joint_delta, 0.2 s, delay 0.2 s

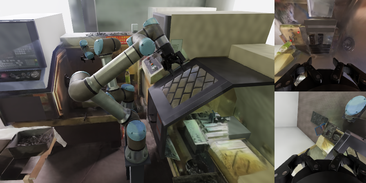R joints 97 -132 97 -85 -118 -30, 241 -244 881, 47 -40 -78, -35 73 -59, 88. L joints 209 -73 93 -142 -107 25, -393 880 615, 0 58 -81, -100 0 1, 83. Camera -108 -1063 1223, 13 88 -47, 99 -14 0

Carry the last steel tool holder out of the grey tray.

R402491483524506475500 L500500500500500500501
